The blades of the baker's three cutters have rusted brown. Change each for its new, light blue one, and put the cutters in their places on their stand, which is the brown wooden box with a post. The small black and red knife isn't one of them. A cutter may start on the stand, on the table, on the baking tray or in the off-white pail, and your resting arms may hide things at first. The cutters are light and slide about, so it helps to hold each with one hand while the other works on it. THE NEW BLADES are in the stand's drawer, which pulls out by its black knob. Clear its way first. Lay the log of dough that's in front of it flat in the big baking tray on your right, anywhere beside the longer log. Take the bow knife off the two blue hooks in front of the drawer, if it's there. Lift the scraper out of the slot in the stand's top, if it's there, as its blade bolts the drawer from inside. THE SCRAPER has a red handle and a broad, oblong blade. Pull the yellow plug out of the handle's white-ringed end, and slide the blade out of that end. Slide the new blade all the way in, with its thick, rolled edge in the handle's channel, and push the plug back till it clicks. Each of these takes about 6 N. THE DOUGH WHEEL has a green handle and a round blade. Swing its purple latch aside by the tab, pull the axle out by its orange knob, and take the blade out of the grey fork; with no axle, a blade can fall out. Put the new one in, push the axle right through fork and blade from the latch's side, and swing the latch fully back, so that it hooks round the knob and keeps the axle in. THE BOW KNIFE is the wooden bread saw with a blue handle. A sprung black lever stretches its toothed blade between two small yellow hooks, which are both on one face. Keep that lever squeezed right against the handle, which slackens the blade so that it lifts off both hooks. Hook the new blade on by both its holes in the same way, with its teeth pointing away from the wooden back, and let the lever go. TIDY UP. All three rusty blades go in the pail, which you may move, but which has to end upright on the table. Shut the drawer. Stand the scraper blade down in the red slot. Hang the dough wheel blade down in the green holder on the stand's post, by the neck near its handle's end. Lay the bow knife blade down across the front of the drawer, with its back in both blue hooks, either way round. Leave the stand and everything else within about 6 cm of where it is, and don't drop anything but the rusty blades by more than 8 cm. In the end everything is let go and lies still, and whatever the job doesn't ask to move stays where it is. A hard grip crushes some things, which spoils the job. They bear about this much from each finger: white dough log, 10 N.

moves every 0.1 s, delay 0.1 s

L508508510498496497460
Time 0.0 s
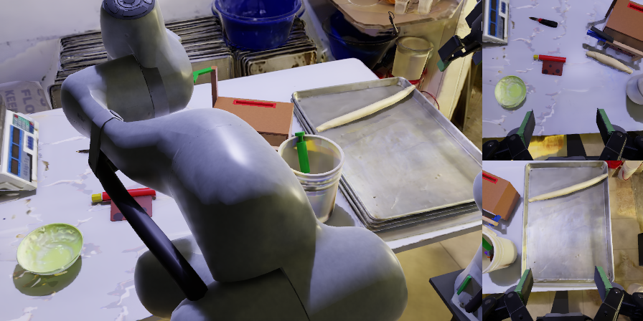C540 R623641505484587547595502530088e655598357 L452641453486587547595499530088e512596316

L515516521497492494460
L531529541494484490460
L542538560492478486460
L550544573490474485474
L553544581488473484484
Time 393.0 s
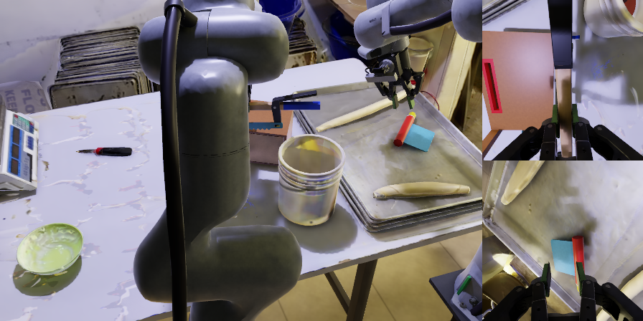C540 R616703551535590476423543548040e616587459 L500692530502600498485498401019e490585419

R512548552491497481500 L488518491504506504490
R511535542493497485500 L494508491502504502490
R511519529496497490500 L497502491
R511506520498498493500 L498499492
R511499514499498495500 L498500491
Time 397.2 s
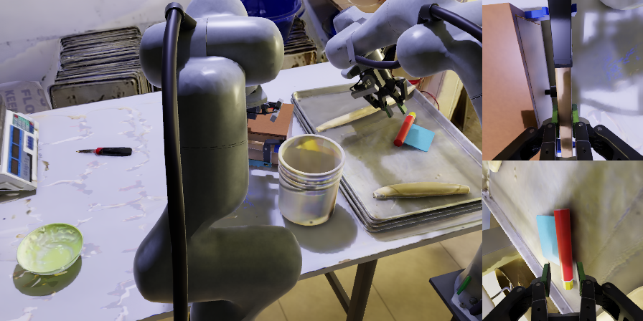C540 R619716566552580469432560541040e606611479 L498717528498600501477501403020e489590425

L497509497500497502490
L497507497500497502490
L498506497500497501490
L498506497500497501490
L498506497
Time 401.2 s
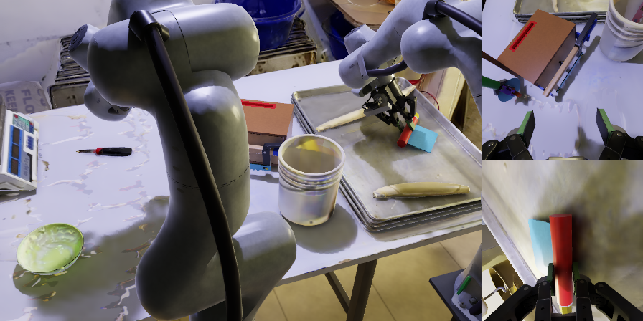C540 R628728561553580472429560538027e608609479 L466680511555577532539510409087e480575396

R498502501 L507489504505501496500
R498502501 L507489504505501496500
R498502501 L505491503504501497500
R498502501 L503493501503501498500
R498502501 L501495500
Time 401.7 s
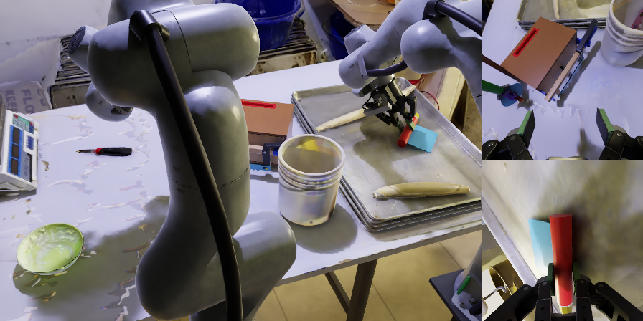C540 R628728561553580472429560538027e608609479 L467678512558574534539512409087e480575395

R498502501 L500497499
R498502501
R498502501
R498502501
R498502501
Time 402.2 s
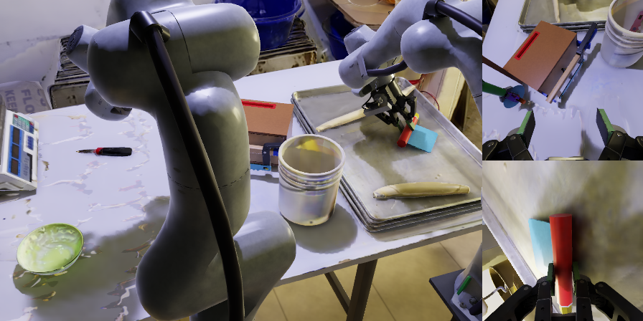C540 R628728561553580472429560538027e608609479 L468677512558573535538513409087e480574395

R498502501
R498502501
R498502501
R498502501
R498494501
R498485501
R498479501
R498473501
R498473501
R498474500
R498476499
R499479498
R499480497
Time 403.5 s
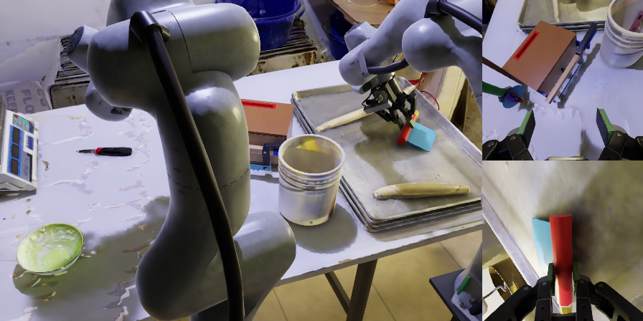C540 R628726562552581473429559538027e608608478 L468677512558573535538513409087e480574395

R499481497
R498482498
R498487499
R499493500
hold
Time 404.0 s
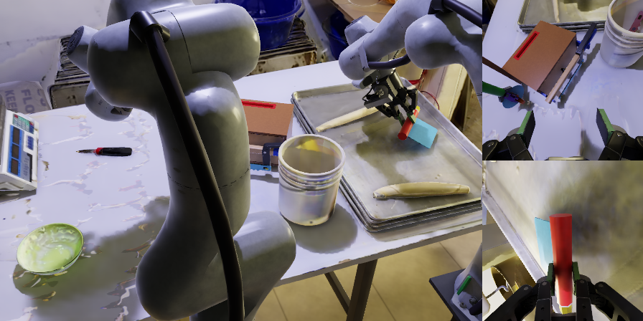C540 R627721561552580472429559538027e609606477 L468677512558573535538513409087e480574395

R501503500
R501504500
R501504500
R501504500
R501504500
R501504500
R500503501
R500502501
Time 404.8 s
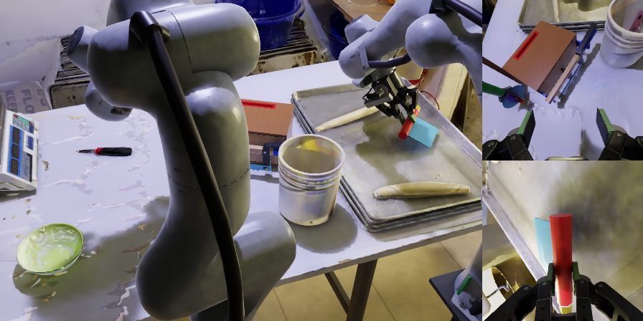C540 R627721560553580471429560538027e609605477 L467677512558573535538513409087e480574395

R500501502
R500501502
R499500502
R499500502
R489492503505502500490
R478484504510505501490
R458467505519510501490
R441451504526514503490
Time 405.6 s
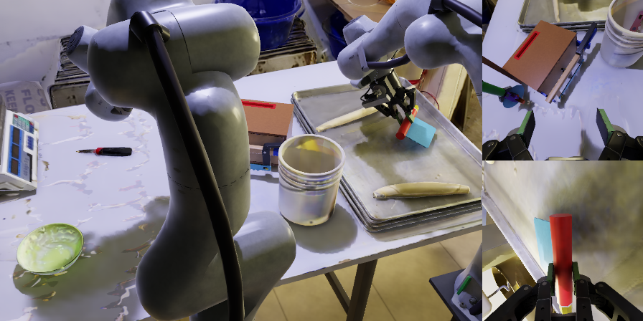C540 R623720562552582475431557544027e608604474 L467677512558573535538513409087e480574395

R430439501530516504490
R427434496532517506490
R430435492531518507490
R433439492531518508490
R434444493530519510490
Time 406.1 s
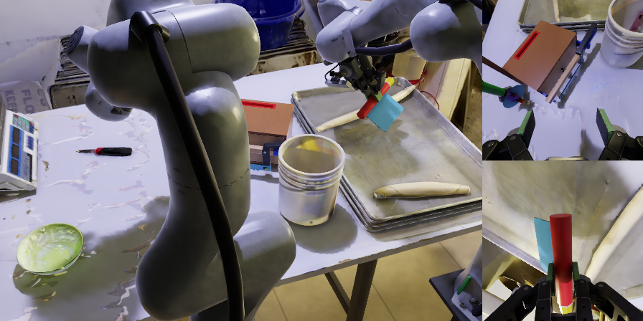C540 R594698566545589500440530574027e605594463 L467677512558573535538513409087e480574395

R433448496530519511490
R430452497530520513490
R428455499530520514490
R426461500530520515490
R424465501530520517490
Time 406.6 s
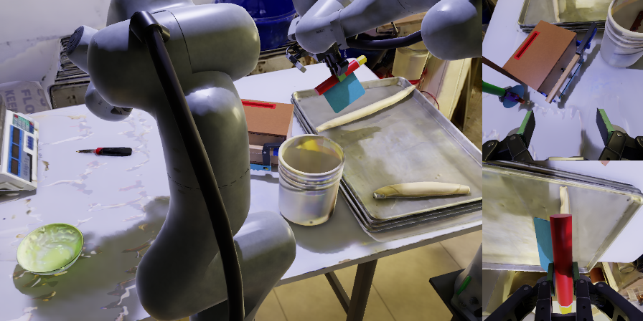C540 R564681566534590526458490590027e603587452 L467677512558573535538513409087e480574395

R422472503530521519490
R419478506531521521490
R419489509530521522490
R418500512530520523490
R426514515527518521490
